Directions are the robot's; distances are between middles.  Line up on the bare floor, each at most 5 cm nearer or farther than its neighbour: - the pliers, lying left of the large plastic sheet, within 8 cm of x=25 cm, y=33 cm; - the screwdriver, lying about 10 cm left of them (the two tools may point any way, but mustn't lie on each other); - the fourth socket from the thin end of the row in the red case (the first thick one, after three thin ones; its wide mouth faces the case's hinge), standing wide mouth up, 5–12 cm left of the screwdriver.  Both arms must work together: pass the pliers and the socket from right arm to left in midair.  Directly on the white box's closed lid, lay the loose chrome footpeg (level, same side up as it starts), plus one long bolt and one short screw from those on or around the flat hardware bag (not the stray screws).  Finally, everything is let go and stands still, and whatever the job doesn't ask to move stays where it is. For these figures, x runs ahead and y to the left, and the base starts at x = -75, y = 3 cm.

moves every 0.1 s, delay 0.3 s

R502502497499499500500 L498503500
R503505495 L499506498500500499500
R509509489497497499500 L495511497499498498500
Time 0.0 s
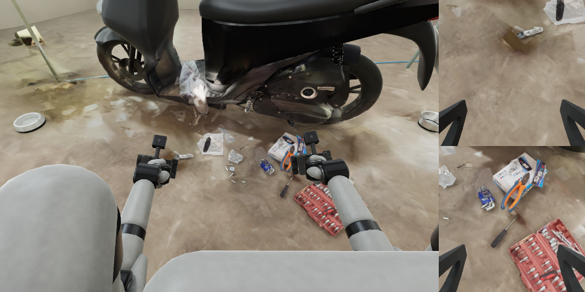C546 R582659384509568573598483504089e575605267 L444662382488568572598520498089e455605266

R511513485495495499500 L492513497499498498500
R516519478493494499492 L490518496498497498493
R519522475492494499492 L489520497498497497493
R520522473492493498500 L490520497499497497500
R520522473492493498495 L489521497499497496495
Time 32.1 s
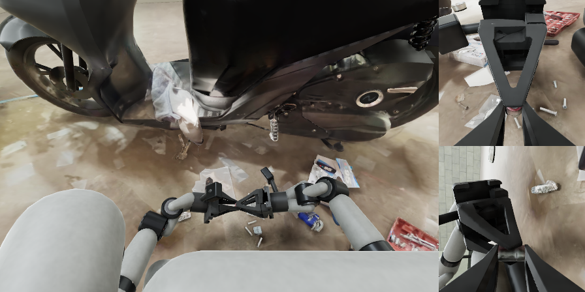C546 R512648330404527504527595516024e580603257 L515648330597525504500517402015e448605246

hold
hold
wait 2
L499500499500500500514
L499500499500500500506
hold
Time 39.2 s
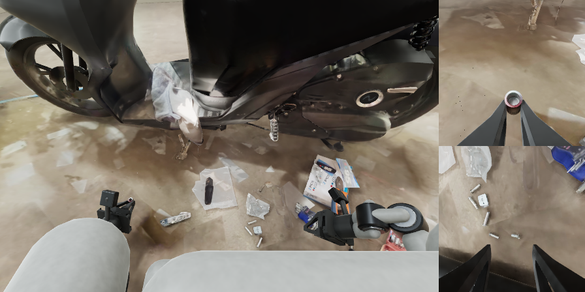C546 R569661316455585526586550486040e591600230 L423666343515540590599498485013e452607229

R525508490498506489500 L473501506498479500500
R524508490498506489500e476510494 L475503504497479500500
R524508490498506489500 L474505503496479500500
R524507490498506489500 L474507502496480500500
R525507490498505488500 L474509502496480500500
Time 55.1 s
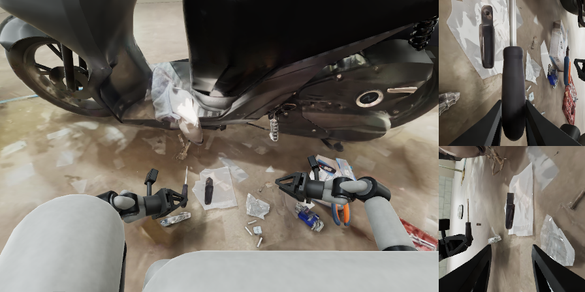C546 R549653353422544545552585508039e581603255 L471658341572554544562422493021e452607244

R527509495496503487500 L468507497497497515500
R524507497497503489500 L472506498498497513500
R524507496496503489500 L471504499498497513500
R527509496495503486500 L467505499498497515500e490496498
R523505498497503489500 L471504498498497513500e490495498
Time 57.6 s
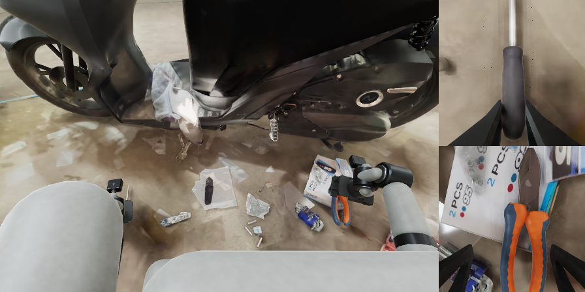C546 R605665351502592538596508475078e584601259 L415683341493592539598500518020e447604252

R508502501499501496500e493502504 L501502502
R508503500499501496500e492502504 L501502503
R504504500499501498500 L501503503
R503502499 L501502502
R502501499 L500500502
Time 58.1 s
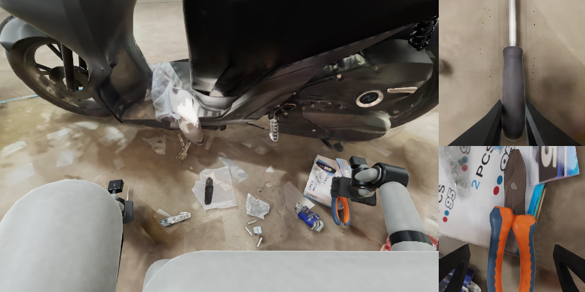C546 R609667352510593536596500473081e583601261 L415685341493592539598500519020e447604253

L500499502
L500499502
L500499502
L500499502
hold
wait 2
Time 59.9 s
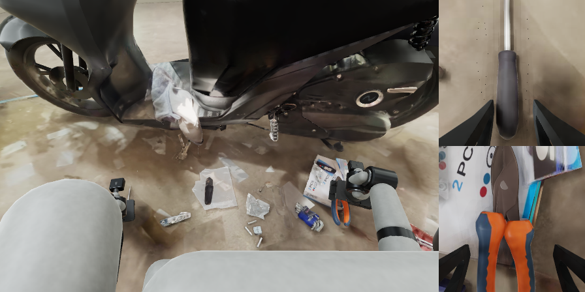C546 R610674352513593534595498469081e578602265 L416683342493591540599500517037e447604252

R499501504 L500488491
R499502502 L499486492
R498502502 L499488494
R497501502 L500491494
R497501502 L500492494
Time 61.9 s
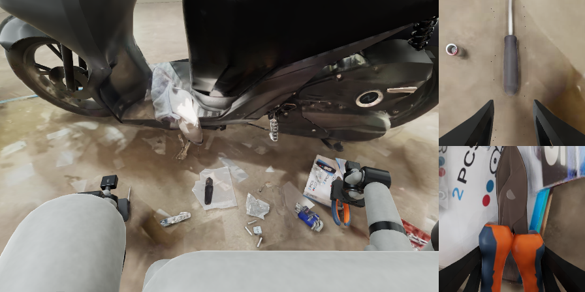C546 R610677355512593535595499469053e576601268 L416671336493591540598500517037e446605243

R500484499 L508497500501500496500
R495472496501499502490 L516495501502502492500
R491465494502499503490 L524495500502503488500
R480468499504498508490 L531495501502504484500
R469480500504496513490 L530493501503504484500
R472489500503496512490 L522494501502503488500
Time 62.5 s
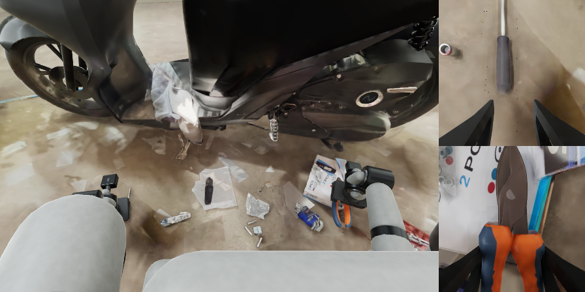C546 R607670352509593535595502470053e575603264 L421669336502591541598491516037e446605242

R472489501504496513490 L523495500502503488500
R467489501505496515490 L528494501502504485500
R473489503504496512490 L523494501502503488500
R474488504504496512490 L522494501502503489500
R467487504505496515490 L528492501503504485500
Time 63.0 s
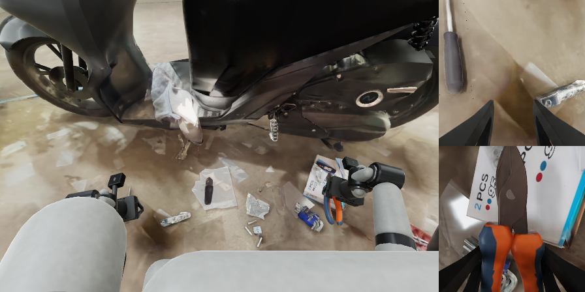C546 R593666351486591540594525476053e574605260 L434667336525586544594467510037e446605241

R472487503504496512490 L524494500502503488500
R472488502504496512490 L523495499502503488500
R465486504505495516490 L528493500502503485500
R470488503504496513490e505499496 L523494501502503488500
R471488503504496512490e505499496 L523494501502503488500e496498500
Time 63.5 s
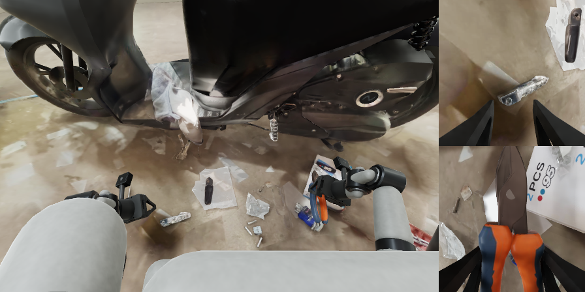C546 R581663352467584543588543483053e574606257 L444664337543578545587450504037e446605240

R468489501504495514490 L529494501502504485500
R475490501504496512490 L523496500502503488500
R472490502504496512490 L521495501502502488500
R466487503505495515490 L527493502503503485500
R470488502504496513490 L523495501502503488500
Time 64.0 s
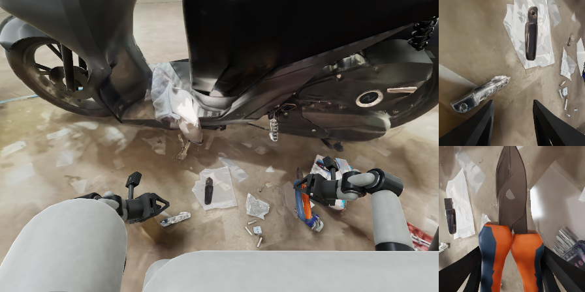C546 R565660352446571545576564491053e574606256 L456661337560566545574433498037e446605240

R471488502504496513490 L523494501502503487500
R467487503505496516490e505498499 L527491502503503484500
R471487503505496513490e506497500 L523494502502503488500
R472487502504496512490 L522494502502502488507
R471484504506496515490 L527491504503503485507
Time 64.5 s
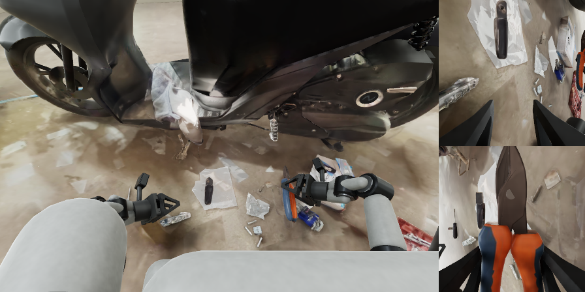C546 R551657352429554545560580500053e574606255 L468658337575549543558419492037e446605241

R472485503505496514490 L524492502503503487505
R471485502504495513490 L523492502503502488513
R469483505506495515490 L525491503503502485513
R471482505505496514490 L523493502502503487508
R471483504505496514490 L522492502502503487514
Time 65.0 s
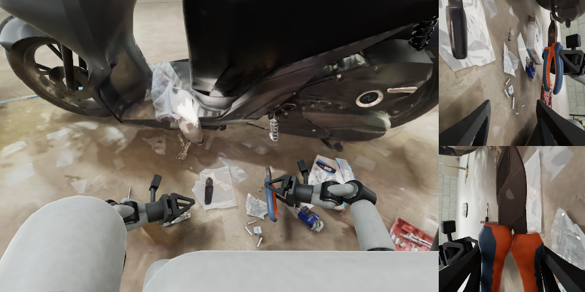C546 R537655352416534542541591508053e574606256 L480655337586530541539409486051e447605243

R468482505506496516490 L524489504504503485514
R471483504505496513490 L522492503503502488508
R471484504504496513490 L524492503502502488515
R469482506506496516490 L527490504503503486515
R472482505505496513490 L524492503502503488509
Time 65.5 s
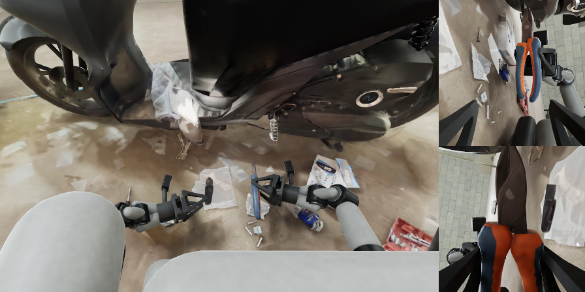C546 R523652351408514538521597515053e573605259 L491653337592512537520404482068e449606246

R480485503503497509490 L523493506502501492505
R489486506504499506490 L525493509502501494500
R493487506503499505490 L521494506502501495500
R494488504502499504490 L520495506501501497500
R497490504 L516498507
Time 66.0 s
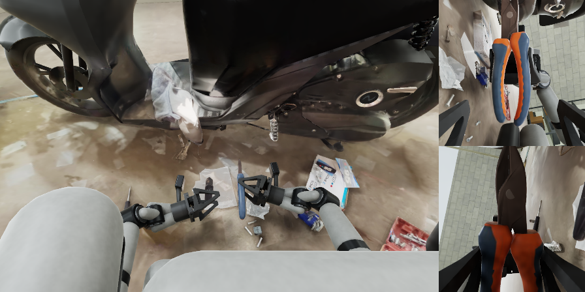C546 R514650352406498535505598520053e570605263 L501650339594496534504402479085e452607250

R497490504 L518498508
R497489504 L514499505
R497489504 L510501504
R498490503 L510502504
R499493502 L511501504
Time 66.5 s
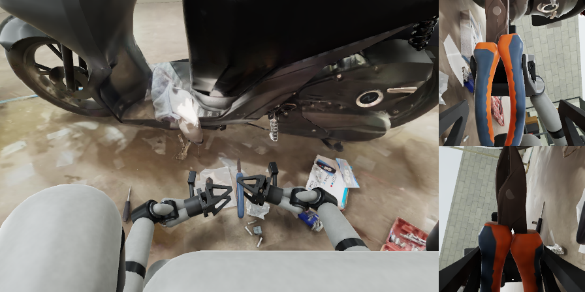C546 R513649353406496534503598520053e569605264 L510647342594493533500402478085e457608253

R499496501 L510500504
R499498500 L508501504
L509501503
L509500503
L507501503
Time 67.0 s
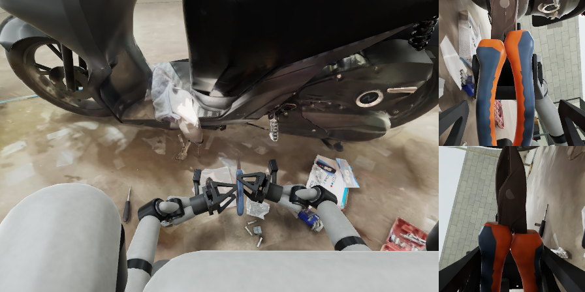C546 R513647353406494534502598521053e569605265 L513647343594493534500402478085e459608254

L505501502500500500460
L502501501500500500460
L502501500500500500460
R501502500 L503498500501500499460
R501502500 L503498500501500499460
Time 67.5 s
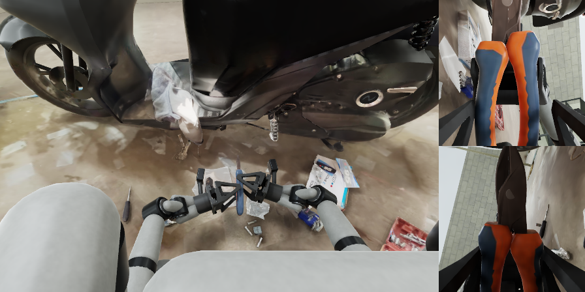C546 R513646353406493534500598522053e569605265 L515648344594495534502402479059e460608254

R501502500 L503497500501500499460
L503497501
L502497501
L502497500
L502498499
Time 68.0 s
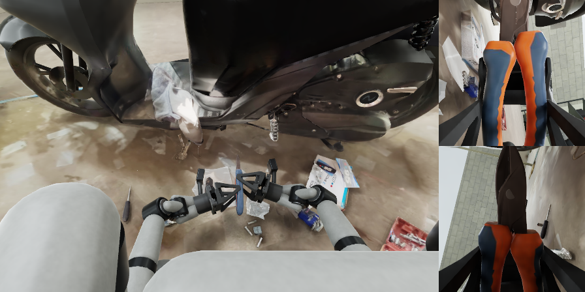C546 R513646353406493534500598522053e569605265 L515648344594495534502402478059e460608254

L501499499
hold
L501498500
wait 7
R500500500500500499533
R500500500500500499533
R500500500500500500530
R500501500499500500510 L494501503
L494500503
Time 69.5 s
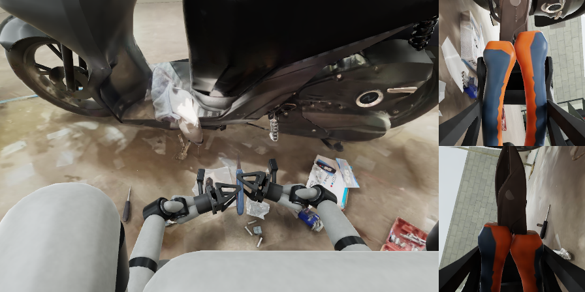C546 R513646354406493534501597522076e569605265 L517648343594493533501402478059e461608254

L496500502
L498500501
R508501497 L490501498
R515501494 L482501495
R522501491500500498500 L475502495499500504490
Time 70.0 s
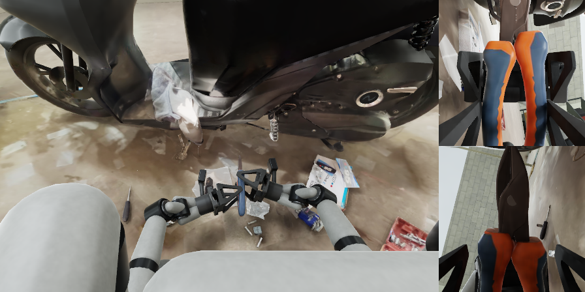C546 R513646354406493534501598522085e570605264 L517649343594493533501402478059e460608254

R527501489499501496500 L474504496498499508490
R531503484497502493500 L475507499497498513490
R533506481496502489500 L475508501497498515490
R528506483496502490500 L481507500498499512490
R528506482496502490500 L481507500498499512490
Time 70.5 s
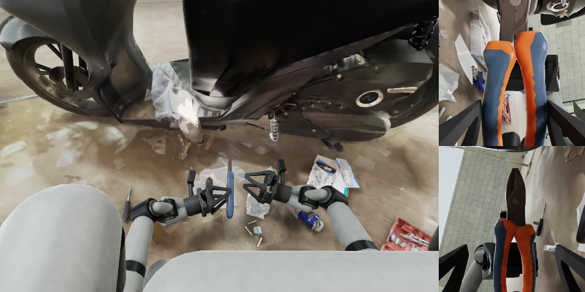C546 R522646351406499535507597521085e574605260 L505650342594504535512403480059e456607252

R530505481495502489500 L479509500497498514490
R531506482496503489500 L478508501497498514490
R530506482496503489500 L478509501498498514490
R530505480495502489500 L478509500497499515490
R529505481496502490500 L478508500497498514490
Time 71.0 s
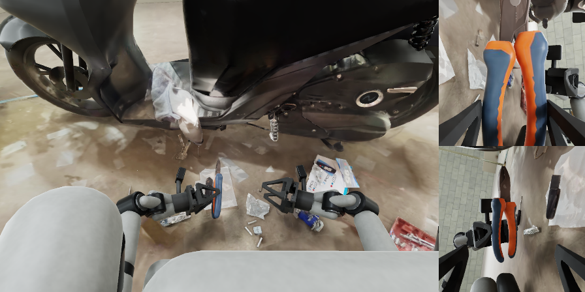C546 R537648343410519539526595514085e579606249 L495653343589526537533407485059e453607250

R529504482496502489500 L478507501498498514490
R530505480495502489500 L476508502498498515490
R529505482496502489500 L478508501498499514490
R529504482496502489500 L476508502498499514490
R530504481495502489500 L475506504498498515490
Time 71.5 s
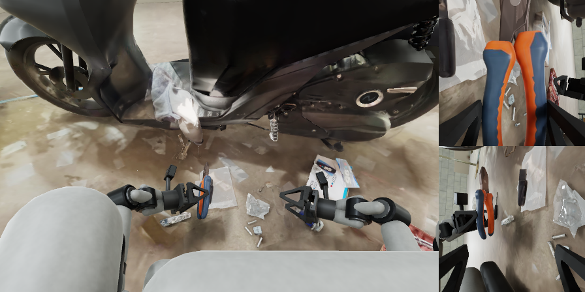C546 R553651334418540542546589505085e582605239 L484658344579549537556418490059e452606250

R529504482496502489500e513492485 L476506504498498514490
R528504482496502489500e514491484 L477505503498498514490
R531504481496502488500 L475506502498498515490
R531504483496502489500 L475505503498498515490e491495503
R528504482496502490500 L475506504498498515490e490495505
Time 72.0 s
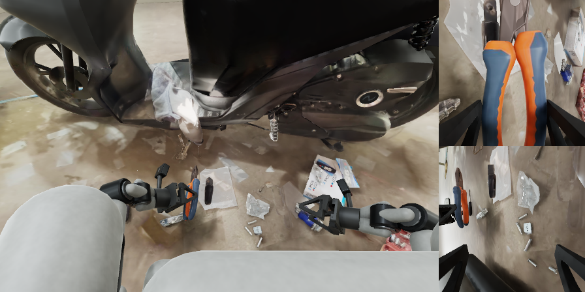C546 R566653327427555542560580498085e585604233 L475661344567565537571430495059e450606251

R531504481495502489500 L474506504498499515490
R530504482496502489500 L477508503498498514490
R528504483496502488500e512489487 L476508501497498514490
R531504481495502487500e512488486 L474509500497498515490
R530503482496502489500 L476507502497498514490
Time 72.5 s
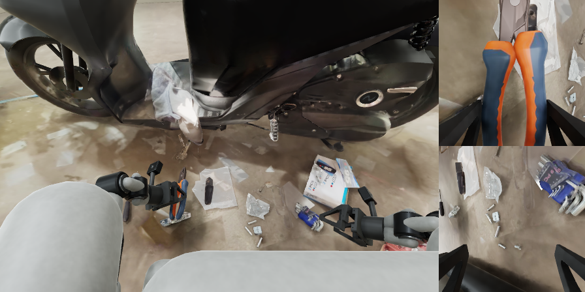C546 R582655319441569542573568490085e588601227 L463663346549579536586448499059e448604252

R530503483496502489500 L476507502497498514490
R531505481495502488500 L473508502497498516490
R530504483496502488500 L476508501497498515490
R529503483496502489500 L476509501497498514490e494495507
R531503482496502488500e509489489 L474509502497498515490e494494508
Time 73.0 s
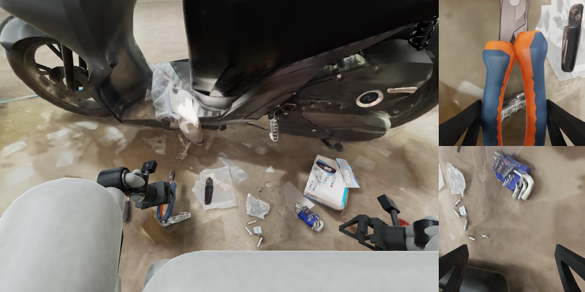C546 R598657310460583538585550481085e592597221 L451667347525591533596472504059e447603255

R531503483496502488500e509489490 L474508503498499514490
R529503483496502489500 L476514505499498513490
R532503482495502489500 L477519508499498513490
R532503483496502489500 L481520507498499511490
R532503484496502488500 L490519506499499506490
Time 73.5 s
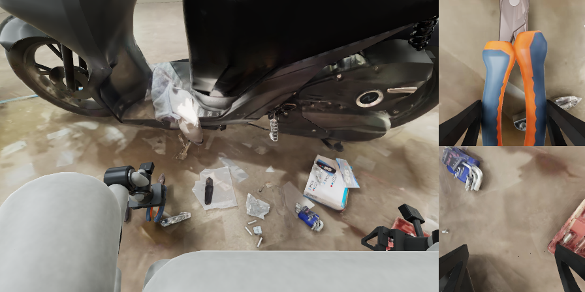C546 R610659303475591534591534475085e594594217 L442672348508595530599490506059e446602259

R531504483496503488500 L493516508501499503490
R530503484496503489500 L496514508
R519501490498501493500 L498509505
R516500492498500494500 L499505503
R516500493498501494500 L499503502
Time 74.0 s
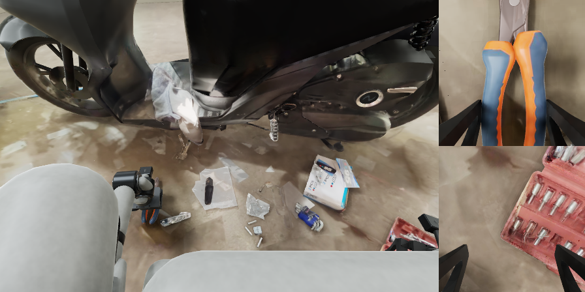C546 R626661295495596529594514469085e594592214 L437682350499596528600499508059e447601264

R517500492498501494500 L498503502e506501502
R514500494498501495500 L499504501e506501502
R512500494498501496500 L501504500
R510499496499500497500 L499504499
R509498497499500497500 L498505499
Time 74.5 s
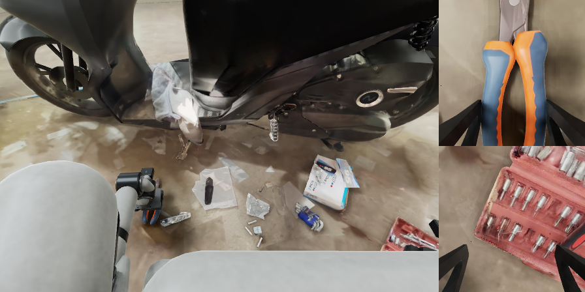C546 R632662291503597526594506467085e595591213 L437684351499596529600499507059e448600266

R510499496499500496500e496502500 L498505499
R509499496499500496500e495503500 L498505498
R503499499 L498505498
L498504497
R499498501 L498503497
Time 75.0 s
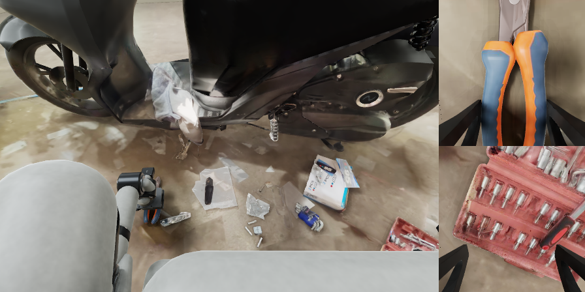C546 R638663288511597523594498466085e595591213 L437684351499596529600499508059e449600266

R499498501 L498503497
R499498502 L498503497
R499499501 L498503497
L498503497
L498502497
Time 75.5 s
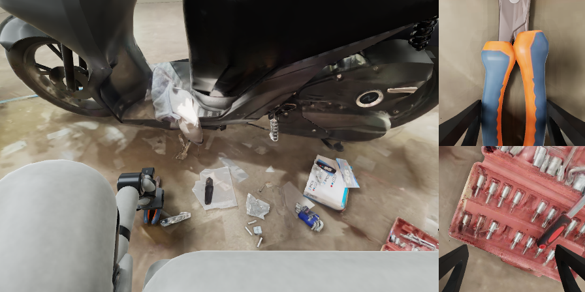C546 R637662288510597523594499466085e594591212 L437685352499596530600499508059e449600266

L498501498
L498501499
L498501499
L498501498
L499501497
L499501498
hold
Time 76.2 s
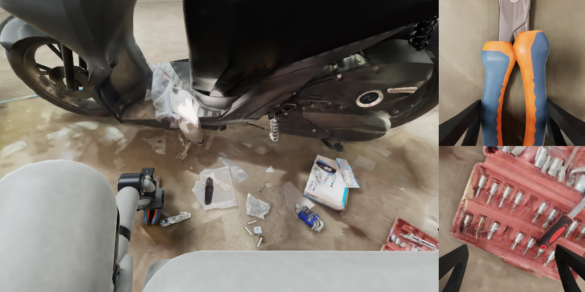C546 R637662288510597524594499466085e594591212 L437685352498595530600499508059e449600266

L499501498
L499501497
L499501498
hold
L499500499499500501525
L499501498499500501525
L499501497499500501523
L501499500500500500505
L501498501
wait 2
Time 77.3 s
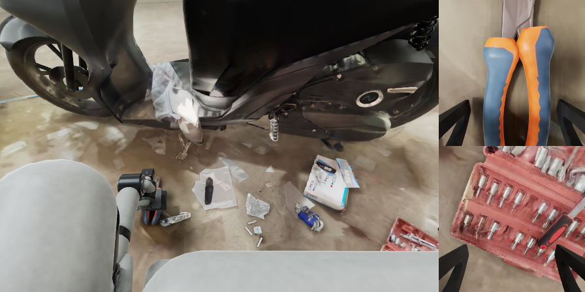C546 R637662288510597524594499466085e594591212 L437686351498596529600500508082e449601266

L500491497
L500483495
L499473492
L496470488
L500474486500507501500
L505481486501515502500
L507491486501520502500
